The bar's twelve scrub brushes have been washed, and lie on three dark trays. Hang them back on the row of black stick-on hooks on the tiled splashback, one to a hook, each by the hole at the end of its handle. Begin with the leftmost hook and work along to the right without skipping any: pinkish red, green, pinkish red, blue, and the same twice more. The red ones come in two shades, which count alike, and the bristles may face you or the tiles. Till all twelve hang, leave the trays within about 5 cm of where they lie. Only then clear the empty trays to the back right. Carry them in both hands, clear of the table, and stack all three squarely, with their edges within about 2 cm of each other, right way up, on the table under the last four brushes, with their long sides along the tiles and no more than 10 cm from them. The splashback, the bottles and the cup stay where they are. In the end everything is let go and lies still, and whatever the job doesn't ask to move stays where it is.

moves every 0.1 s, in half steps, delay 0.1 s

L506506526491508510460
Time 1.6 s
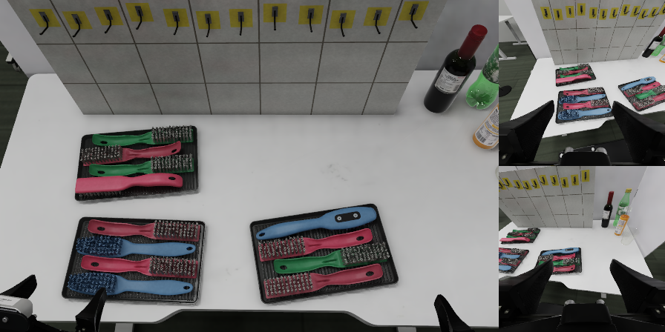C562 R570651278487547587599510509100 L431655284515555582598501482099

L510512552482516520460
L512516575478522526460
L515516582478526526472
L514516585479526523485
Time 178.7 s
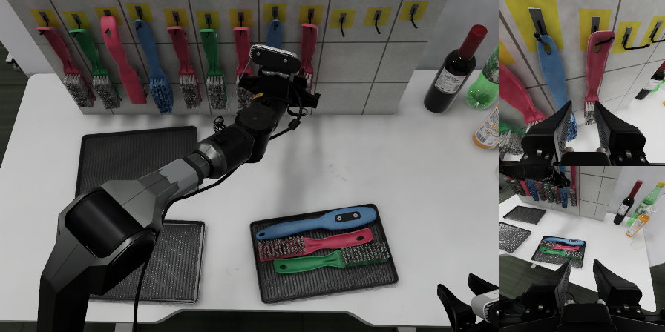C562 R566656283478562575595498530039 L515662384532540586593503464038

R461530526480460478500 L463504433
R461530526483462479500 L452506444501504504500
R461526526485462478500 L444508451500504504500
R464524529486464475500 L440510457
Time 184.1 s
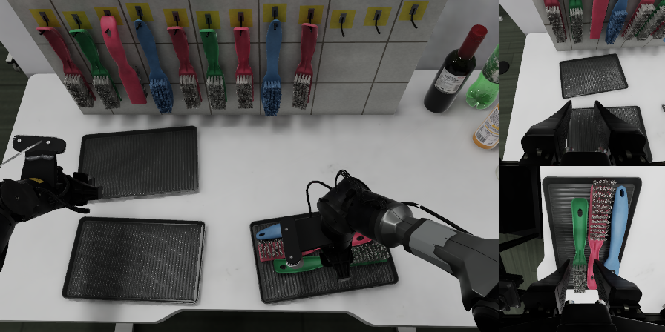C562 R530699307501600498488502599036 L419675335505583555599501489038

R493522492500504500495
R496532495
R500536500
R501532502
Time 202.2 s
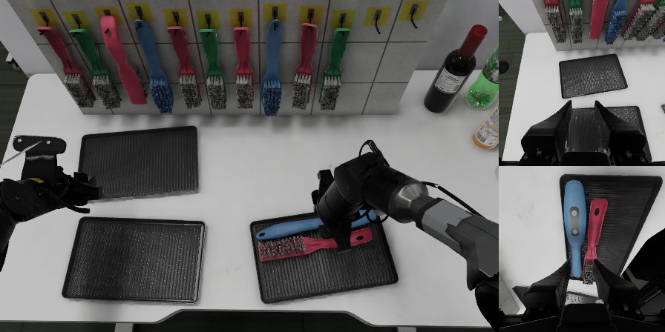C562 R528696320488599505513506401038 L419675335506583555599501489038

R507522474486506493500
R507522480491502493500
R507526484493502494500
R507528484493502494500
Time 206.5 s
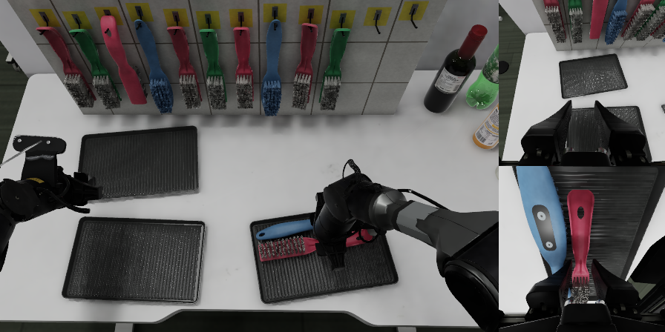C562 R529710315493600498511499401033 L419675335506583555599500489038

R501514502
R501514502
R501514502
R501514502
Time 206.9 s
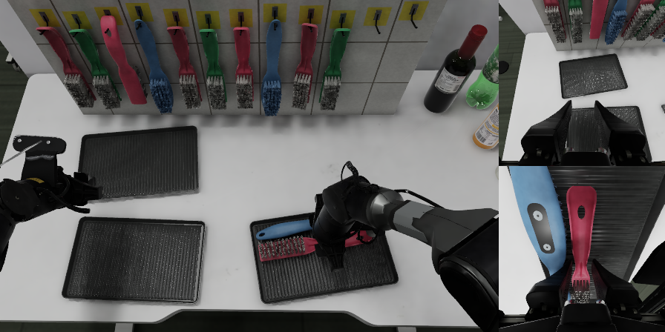C562 R529712315493600498511499401033 L419675335506583555599500489038

R503510501
R503504501
R503504501
R503504501
R503504501
R503504501
R503504501
R503504501
R503504501500502500467
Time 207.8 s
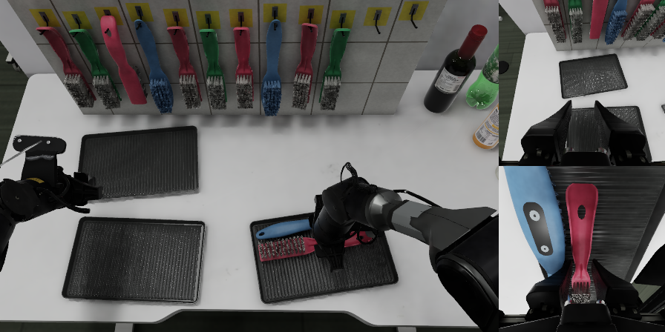C562 R529713315493600498511499401033 L419675335506583555599500489038

R503504501500502500467
R503504497497502499478
R503504497497502499478
R503504497497502499478
R507456502503496501490
R510408509508490503490
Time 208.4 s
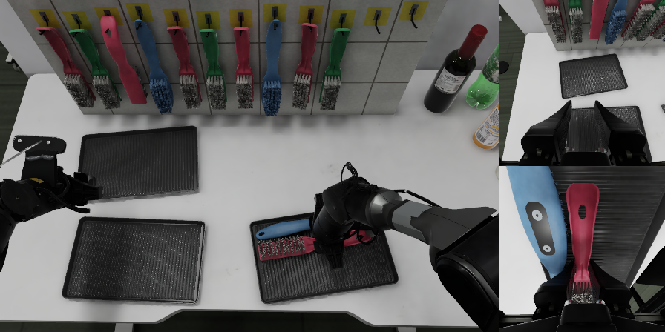C562 R529713316492600499511500401023 L419675335506583555599500489038

R521372520519478505490
R526354533529470508490
R532362543537464507490
R537374544539460506490
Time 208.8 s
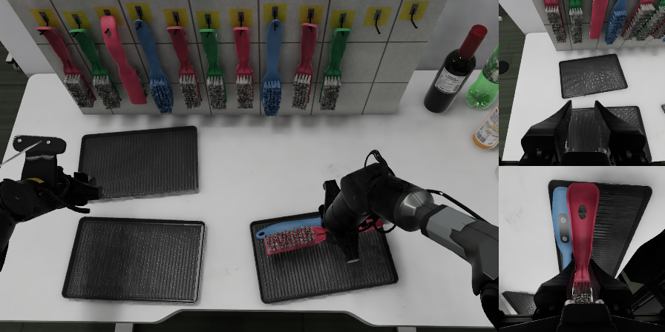C562 R532696317488599506520508402023 L419675335506583555599500489038

R535396546541460505490
R534412549543460505490
R530432555543460505490
R525450559543460506490
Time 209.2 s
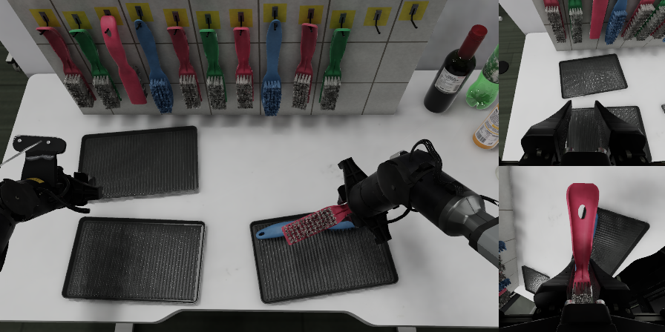C562 R539683324483596521539526412023 L419675335506583555599500489038

R520468567545462506490
R516476573548464502490
R515474576551468499490
R515472576551470497490
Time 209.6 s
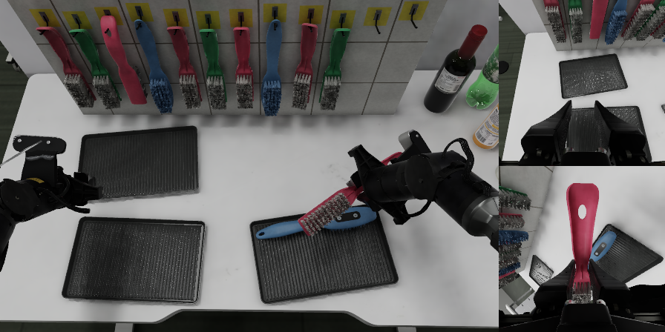C562 R543680333474590536555544429023 L419675335506583555599500489038

R515466571551472493490
R516460567551474488490
R514452563552476484490
R513448559550478480490
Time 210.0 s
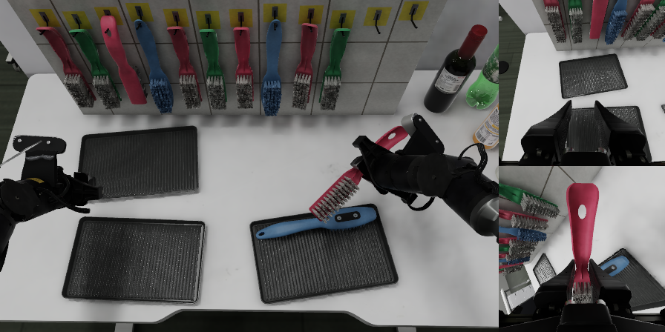C562 R546678343470580552566557451023 L419675335506583555599500489038

R514448557550482474490
R515450554549484472490
R515454554546486469490
R514456552546486465490
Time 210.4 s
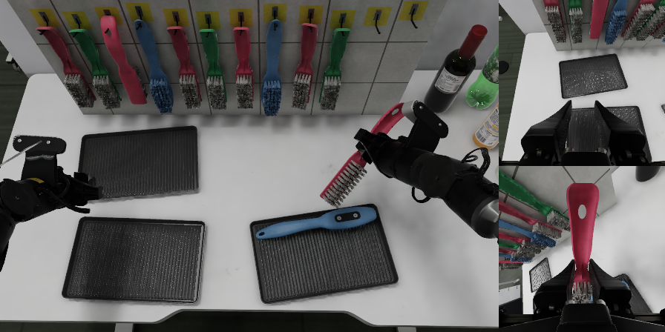C562 R549674350474570567578556471023 L419675335506583555599500489038

R512456551544490465490
R507454551545488461490
R503450551544490459490
R498444550543492457490
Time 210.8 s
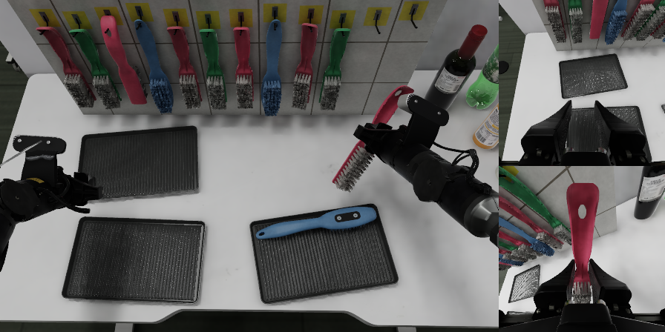C562 R552672358482560578588545487023 L419675335506583555599500489038

R499440548541496458490
R499432548542498460490
R498422550544500459490
R496414551545502461490
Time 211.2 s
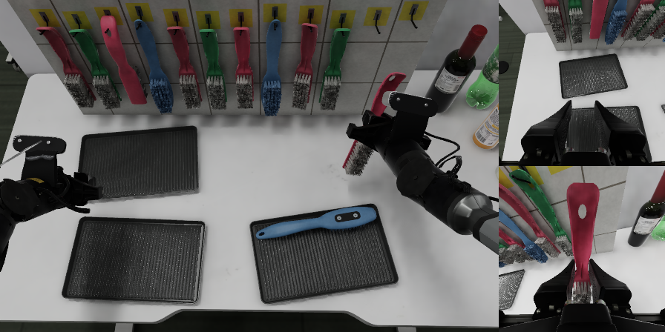C562 R552669364491548587597525496023 L419675335506583555599500489038

R497414553542506460490
R500416554538508461490
R498434548528506474490
R498450538520504486490
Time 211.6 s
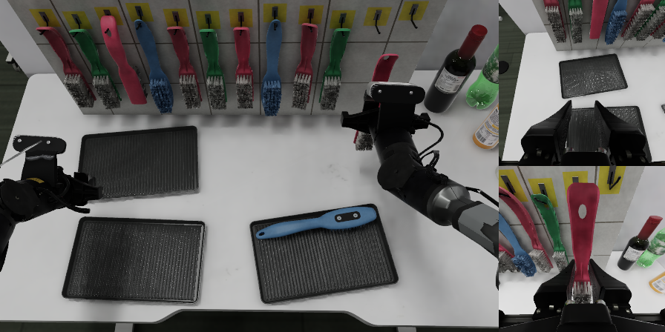C562 R553662372502534594600503497023 L419675335506583555599500489038

R495462530514502497490
R494462522513500499490
R495460521512500502490
R495460521512500502490
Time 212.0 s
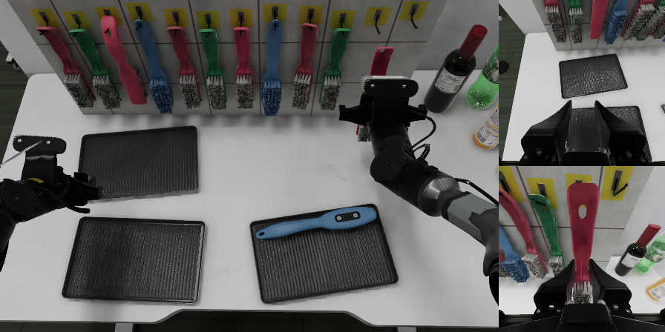C562 R553662375504532595600499496023 L419675335506583555599500489038

R493460520513498501490
R494462517511498500490
R496462517511500500490
R496458517511500500490
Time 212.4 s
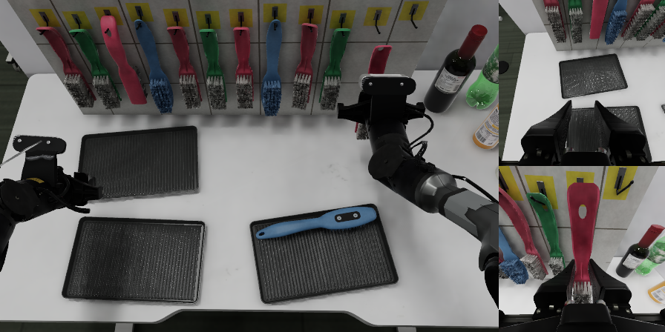C562 R552663377504532595600499496023 L419675335506583555599500489038

R495460515512500502490
R497460514512500502490
R496460512512500502490
R496458512511498500490
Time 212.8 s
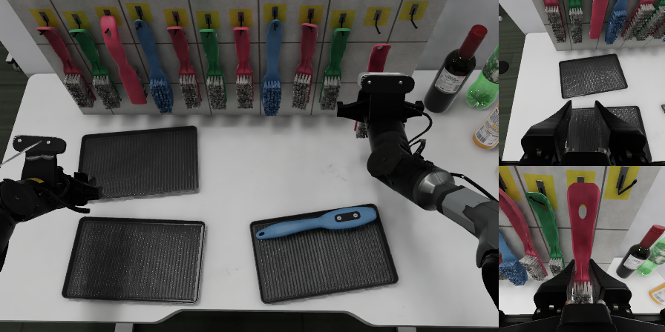C562 R552663377505532595600499496023 L419675335506583555599500489038

R496458510512498502490
R496458510512498502490
R496464506509498501490
R499472503506500500490
